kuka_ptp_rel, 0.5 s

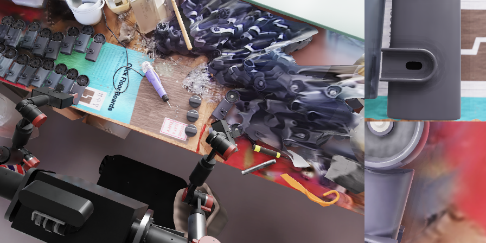R joints 131 -102 -81 -94 -34 109 30, 461 -374 97, 31 -31 -90, -76 -65 -4, 70. L joints -91 -78 111 -142 2 109 -24, 401 408 101, 52 1 -85, 2 -100 0, 70. Camera 155 -252 1304, 24 9 -97, 34 -94 0

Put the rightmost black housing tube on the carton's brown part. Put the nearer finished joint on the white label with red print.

R: PTP_REL {A1 14.02, A2 -1.44, A3 5.01, A4 18.05, A5 -5.26, A6 3.71, A7 10.68}
L: PTP_REL {A1 -12.56, A2 -1.06, A3 -3.12, A4 6.29, A5 -9.49, A6 13.86, A7 -0.39}
